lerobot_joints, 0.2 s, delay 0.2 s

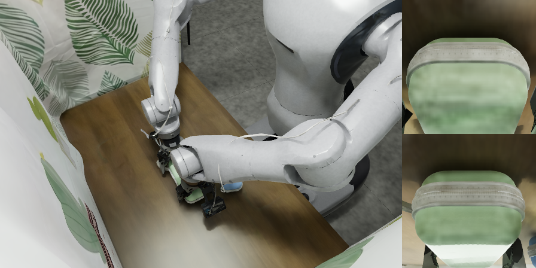R joints -4 -71 -27 -71 158 26 -33, 428 -28 25, 0 34 -94, -100 1 0, 119. L joints 6 -77 25 -65 -156 29 48, 432 80 14, -1 -3 -100, 100 -2 0, 95. Camera 587 410 873, -28 -50 -82, -87 50 -1
{"right_j1.pos": -4.3, "right_j2.pos": -70.8, "right_j3.pos": -27.4, "right_j4.pos": -70.7, "right_j5.pos": 157.6, "right_j6.pos": 26.5, "right_j7.pos": -33.4, "right_grip.pos": 99, "left_j1.pos": 6.4, "left_j2.pos": -76.9, "left_j3.pos": 25.1, "left_j4.pos": -65.1, "left_j5.pos": -155.6, "left_j6.pos": 29.5, "left_j7.pos": 48.2, "left_grip.pos": 79}

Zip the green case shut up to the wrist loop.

{"right_j1.pos": -1.0, "right_j2.pos": -67.8, "right_j3.pos": -24.3, "right_j4.pos": -76.4, "right_j5.pos": 159.9, "right_j6.pos": 26.6, "right_j7.pos": -38.5, "right_grip.pos": 100, "left_j1.pos": 6.4, "left_j2.pos": -77.1, "left_j3.pos": 24.9, "left_j4.pos": -64.7, "left_j5.pos": -155.7, "left_j6.pos": 29.7, "left_j7.pos": 48.2, "left_grip.pos": 50}
